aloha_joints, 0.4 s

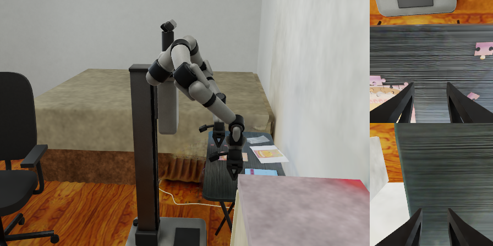R joints -48 72 -76 -91 -81 -44 -17, 344 -366 81, 1 0 -100, 5 100 0, 28. L joints -33 51 -77 -114 -70 -25 -61, 295 86 35, 0 -1 -100, 6 100 -1, 37. Torso joints 677. Base. Camera 209 -1732 822, -5 94 -34, 100 6 0
[-0.570, 0.895, -1.337, -1.994, -1.226, -0.441, -1.061, 0.41, -0.835, 1.249, -1.320, -1.594, -1.418, -0.763, -0.294, 0.31, 0.677, 0.000, 0.000, 0.000]

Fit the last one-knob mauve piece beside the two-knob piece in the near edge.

[-0.575, 1.050, -1.382, -2.062, -1.287, -0.422, -0.975, 0.42, -0.835, 1.249, -1.320, -1.594, -1.418, -0.763, -0.294, 0.30, 0.677, 0.000, 0.000, 0.000]
